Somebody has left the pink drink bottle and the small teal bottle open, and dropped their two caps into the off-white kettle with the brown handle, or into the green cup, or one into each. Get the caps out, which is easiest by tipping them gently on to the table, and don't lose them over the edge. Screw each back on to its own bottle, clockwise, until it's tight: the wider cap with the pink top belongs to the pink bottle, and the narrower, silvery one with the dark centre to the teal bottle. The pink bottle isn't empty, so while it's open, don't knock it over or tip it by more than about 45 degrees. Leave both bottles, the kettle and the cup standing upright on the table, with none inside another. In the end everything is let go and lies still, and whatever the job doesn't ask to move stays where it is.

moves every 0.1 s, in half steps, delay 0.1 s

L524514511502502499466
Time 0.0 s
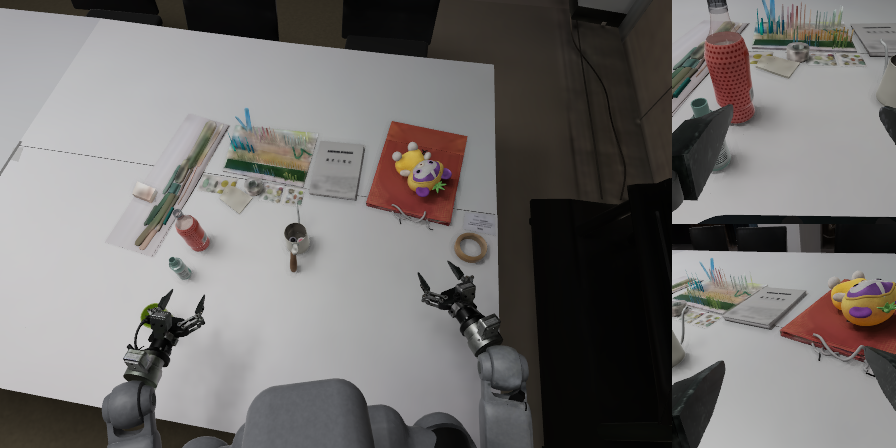C563 R559759350465527590593501536089e584770197 L396762337517529594598500483088e398768181

L550526520503502497466
L567534526504504494474e488496503
L551522517503504497491e476484499
L550530516499506498500
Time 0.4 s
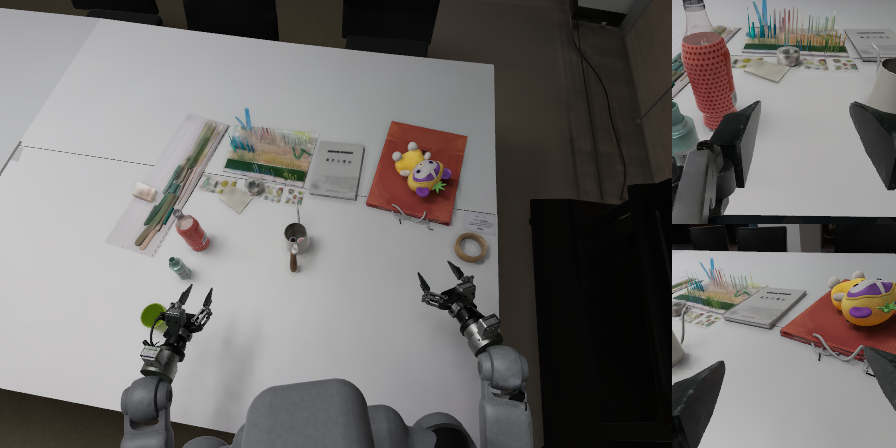C563 R559759350465527590593501536089e584770197 L404766341518526595598499482056e397769181

L555532522503504497500
L566534526504504494500
L548526516502504495500e490504513
L546524517e487504516
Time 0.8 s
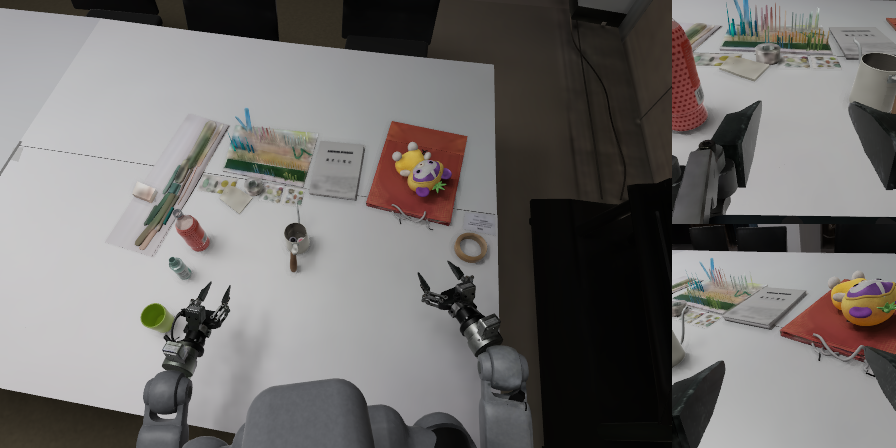C563 R559759350465527590593501536089e584770197 L414772345521524595598497479055e396770184

L555532522501504497500
L567534526504506494500
L545526520
L545526520501502497500
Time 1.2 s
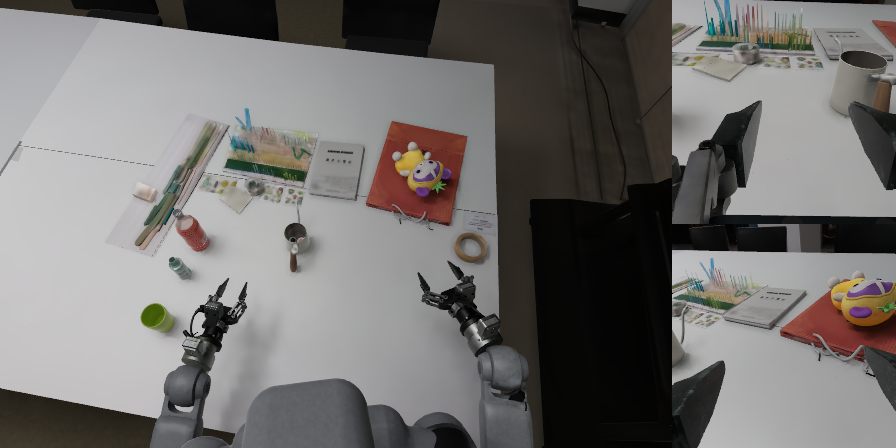C563 R559759350465527590593501536089e584770197 L425777349524522595597496477055e396773188

L553528523503502497500
L567534526504504494500
L547526519
L545526520501504497500
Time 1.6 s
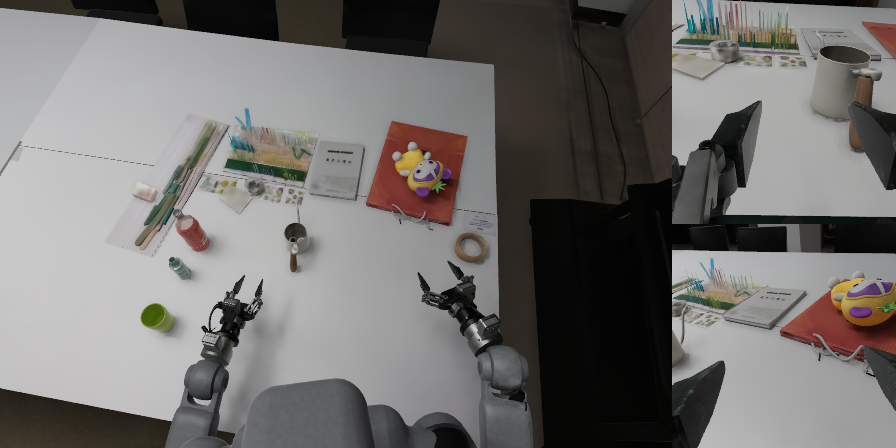C563 R559759350465527590593501536089e584770197 L435783353525520595597494475055e399778192

L553528523503504497500
L560534524503504497500
L545526518
L538522517503502497500
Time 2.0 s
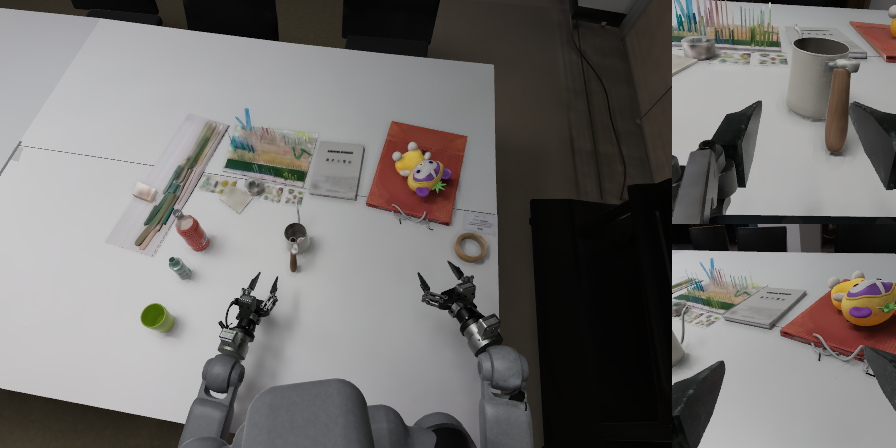C563 R559759350465527590593501536089e584770197 L445788357528518594596494473055e403782197

L535518516
L534522514501502497500
L527514512
L521512508
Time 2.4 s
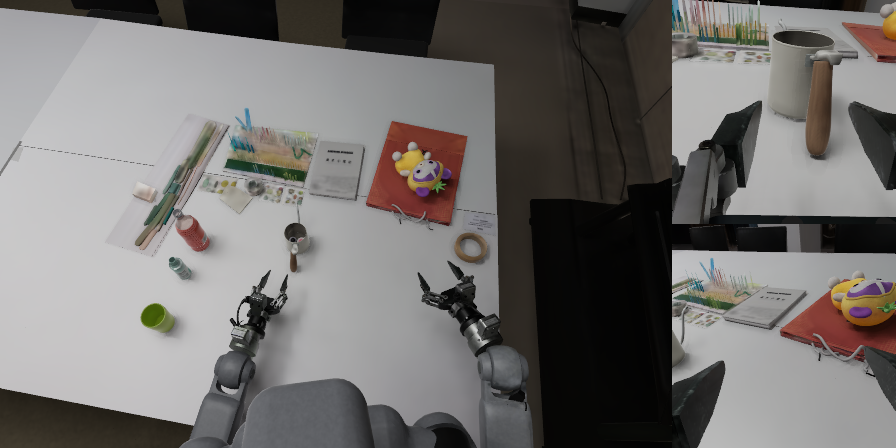C563 R559759350465527590593501536089e584770197 L451792360529516594596493472055e406785200

L518508507501502497500
L516506506
L514508507
L516506506
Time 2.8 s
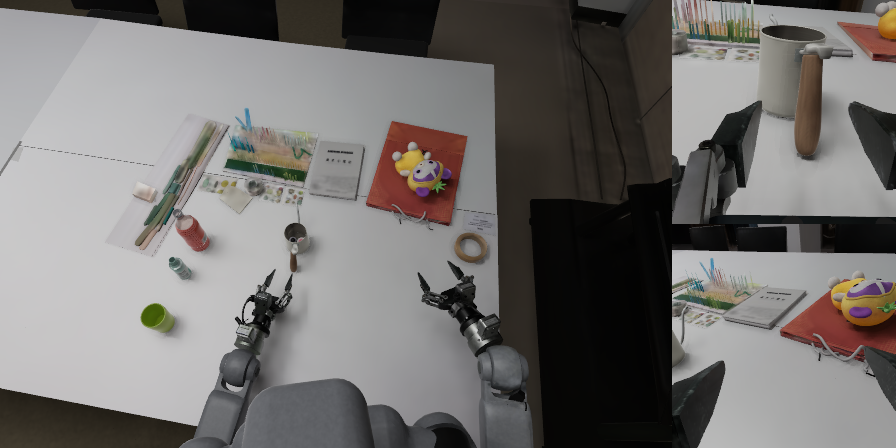C563 R559759350465527590593501536089e584770197 L454793361530515594595492471055e408786202

L514506507
L510504504
L505502502
hold
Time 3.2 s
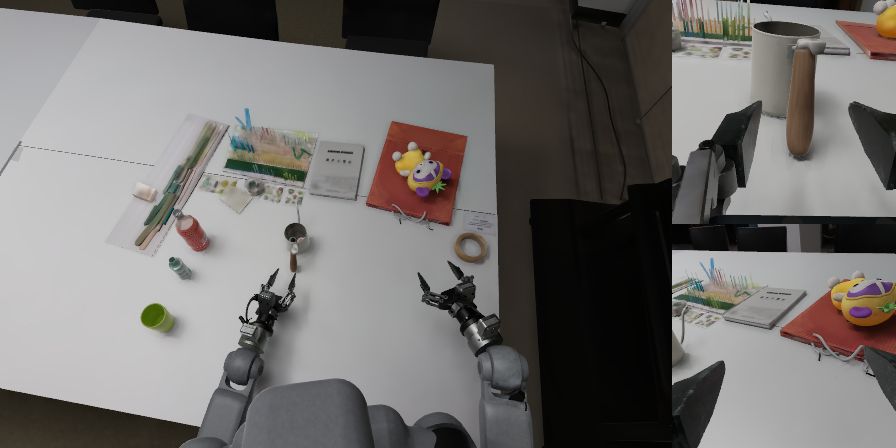C563 R559759350465527590593501536089e584770197 L456794362530515594595492471055e409787204

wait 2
L510508528503502501500
L519516555
L521520559
L520518557
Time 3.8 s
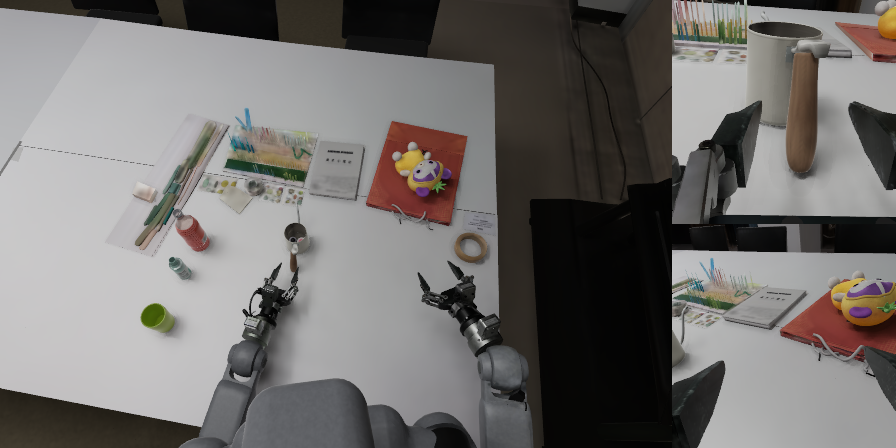C563 R559759350465527590593501536089e584770197 L459796369531514594595493470055e410789210

L518518553e497512560
L515512546e490506554
L508508525501502502460
L501504508501500502460
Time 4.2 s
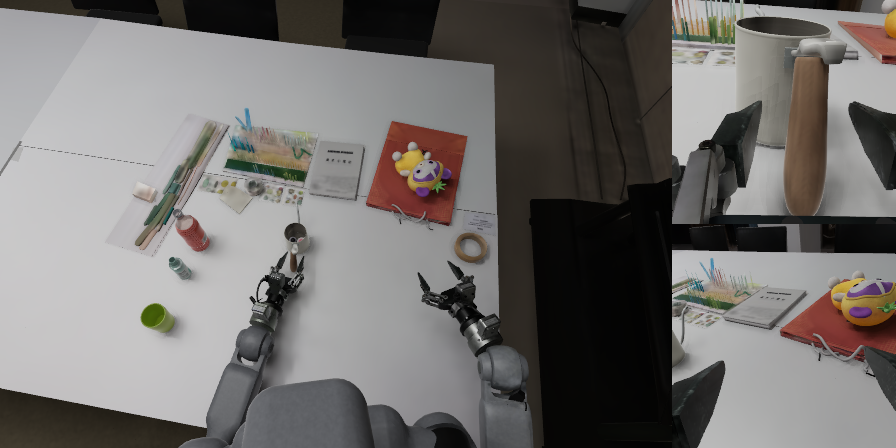C563 R559759350465527590593501536089e584770197 L462798378531514594595492470051e411791220

L500504500501500502461
L501502497500500500480
L499502498500500500488
L499502498500500500488
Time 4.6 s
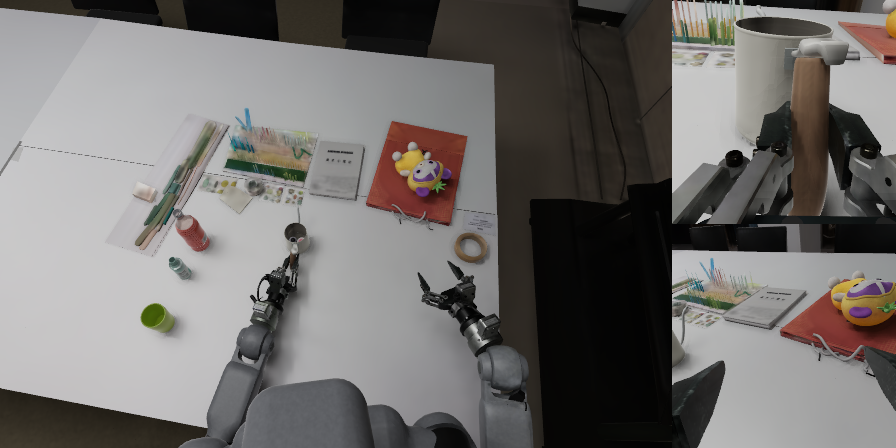C563 R559759350465527590593501536089e584770197 L462799379531513594595493470020e411792221

L499502498500500500488
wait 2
L500466500
L500432500
L499436503
L498458505
L497488503
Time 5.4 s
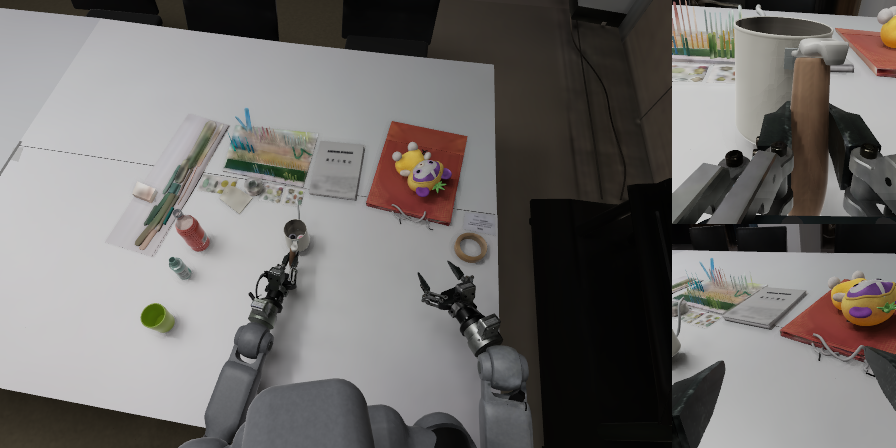C563 R559759350465527590593501536089e584770197 L462792378531514594595493470020e411791221

L497490503
L497490503
L499492503
L498496501
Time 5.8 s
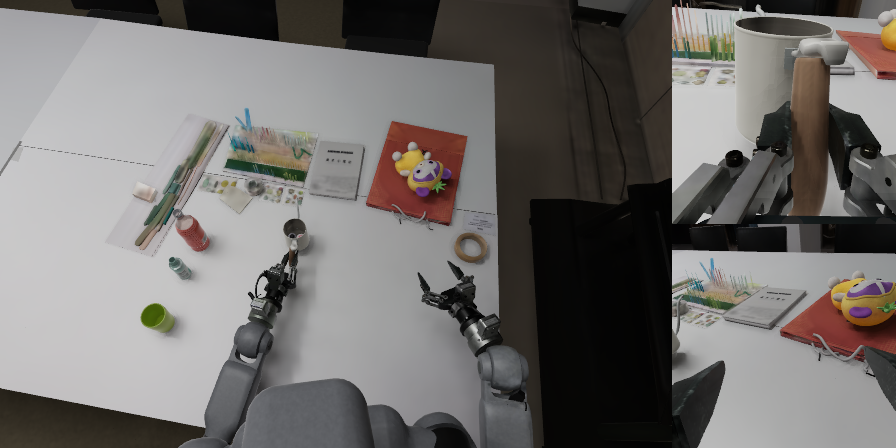C563 R559759350465527590593501536089e584770197 L462791379531514594595493470020e410791221

hold
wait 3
L501500491506506515490
L499500483514510527490
Re530470489 L500502480516512532490
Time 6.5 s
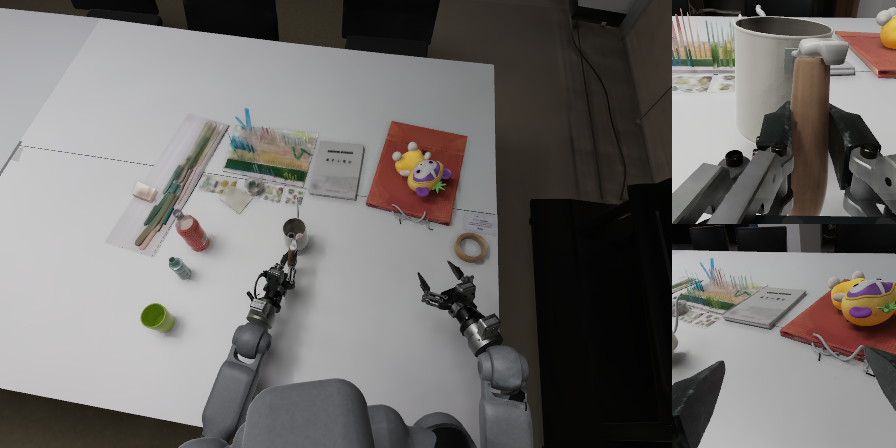C563 R559759350465527590593501536089e585769196 L461790378532512594595501468020e407790221

Re540460487 L505506476516514532490
R498508496 L503506477516514532490
L501508478516512532490
Re533464490 L501508478516512532490
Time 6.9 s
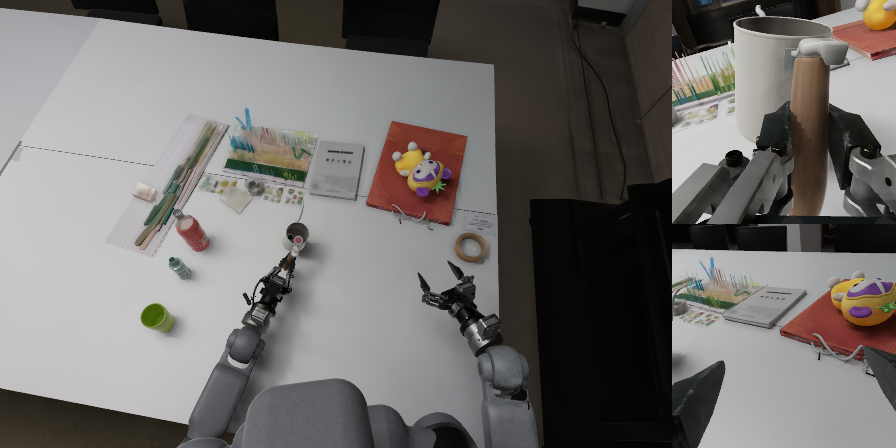C563 R559759350465527589593501536089e589765195 L461789374538508592588527461020e397786220

Re542454491 L501510478516512532490
R497504499 L501510478516512532490
R500500500 L500510478514512533490
Re531464496 L498508479514512533490
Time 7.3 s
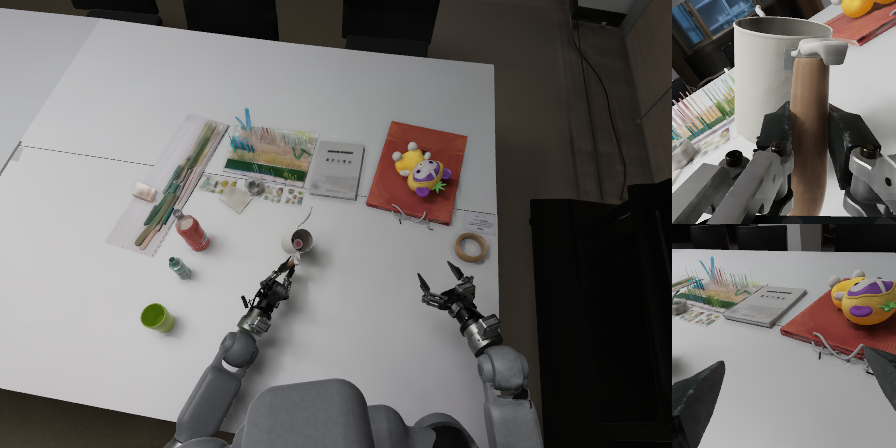C563 R559759350465527589593501536089e592761194 L461790370544506590575552459020e389781219

Re537456495 L500502478518512532490
L501500478518512532490
L500504478516512532490
L498502481516512532490
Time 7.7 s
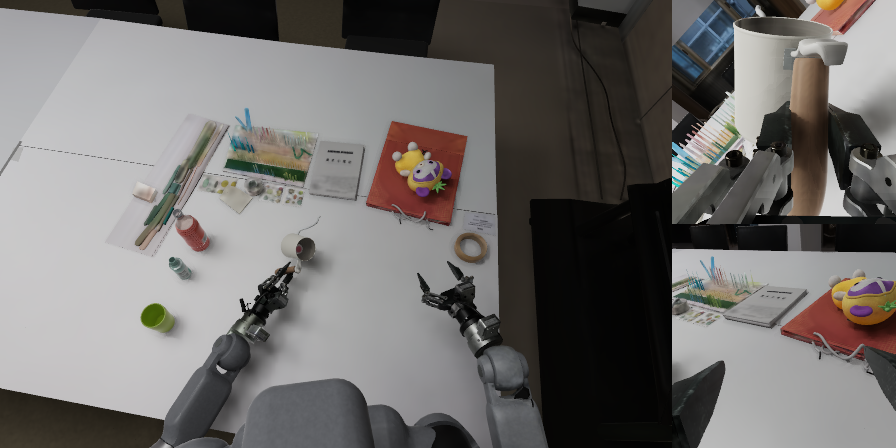C563 R559759350464527589593501537089e596757193 L461790366550507586556573461020e381776219

Re528464499 L498500481518512532490
Re530462498 L498500481518512532490
R499504498 L498502481518512532490
L498500481518512532490
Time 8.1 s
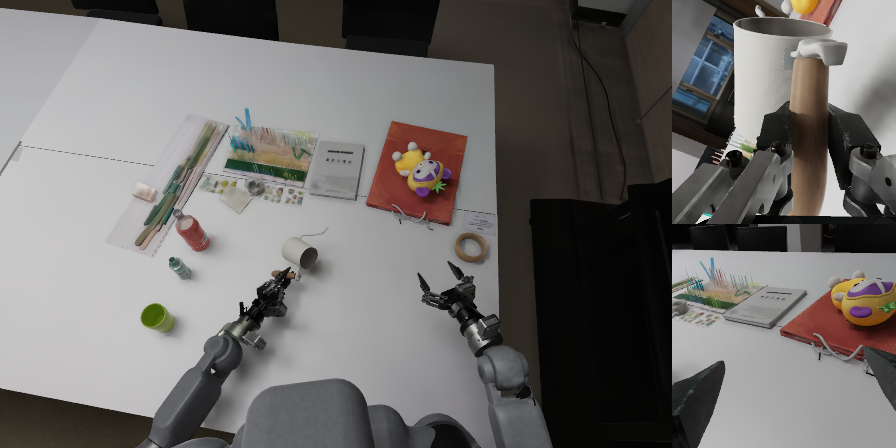C563 R559759350465527590593501536089e599753193 L460790362556509582534588468020e375770220

L498502479516512532490
Re520474500 L498500479518512532490
Re522472501 L498498481518512532490e481478497
L499504483518510532490e486484497
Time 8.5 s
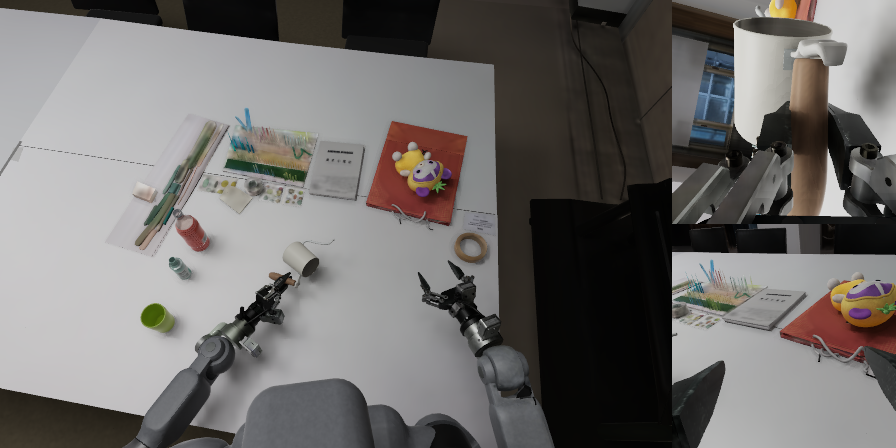C563 R559759350465527590593502536089e600751193 L460790358561513578509597478020e369764220

L496506486520508531490
L498514490521508530490
L499518494521508530490
Re513482501 L497520499523506529490
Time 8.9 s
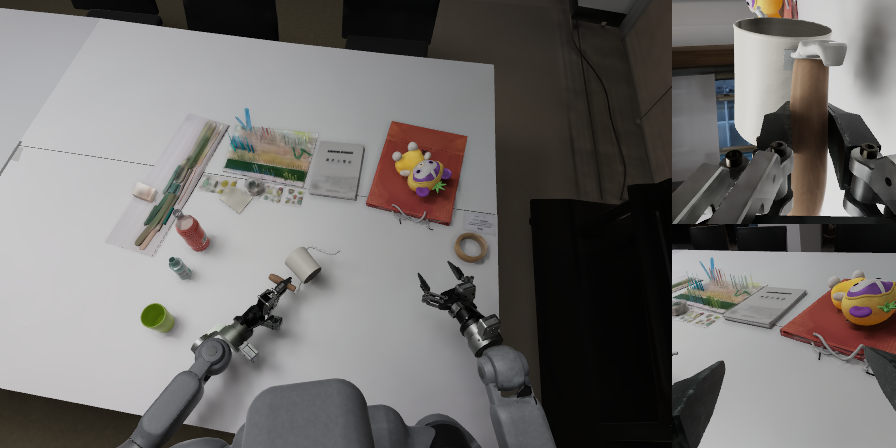C563 R559759350465527590593501536089e601750193 L460792355563515576485599493020e367761220

Re513482501 L496520502523504529490
L498518501522504526490
L499512498520504522490
L499508498517502519490
